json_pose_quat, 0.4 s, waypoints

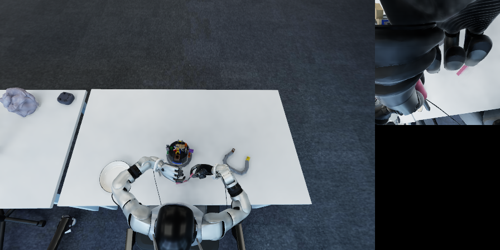R 224 -48 171, -34 91 25, 58 41 -70, 12, tips -41 79 126, -39 105 126, -32 75 77, -47 78 73, -57 81 60. L 211 -8 194, -3 -76 -65, -58 -52 63, 14, tips 15 82 129, 12 110 128, 14 81 76, 29 84 75, 42 84 66. Camera -6 -28 1121, 48 2 -88, 8 -100 2
{"right": {"position": [0.224, -0.048, 0.171], "rotation": [0.773, -0.520, -0.327, -0.159], "gripper": 0.012, "thumb": [-0.041, 0.079, 0.126], "index": [-0.039, 0.105, 0.126], "middle": [-0.032, 0.075, 0.077], "ring": [-0.047, 0.078, 0.073], "little": [-0.057, 0.081, 0.060]}, "left": {"position": [0.211, -0.008, 0.194], "rotation": [0.402, 0.863, -0.284, 0.114], "gripper": 0.014, "thumb": [0.015, 0.082, 0.129], "index": [0.012, 0.110, 0.128], "middle": [0.014, 0.081, 0.076], "ring": [0.029, 0.084, 0.075], "little": [0.042, 0.084, 0.066]}}

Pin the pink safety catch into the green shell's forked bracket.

{"right": {"position": [0.230, -0.050, 0.170], "rotation": [0.763, -0.524, -0.335, -0.176], "gripper": 0.000}, "left": {"position": [0.212, -0.007, 0.195], "rotation": [0.401, 0.864, -0.281, 0.119], "gripper": 0.019}}
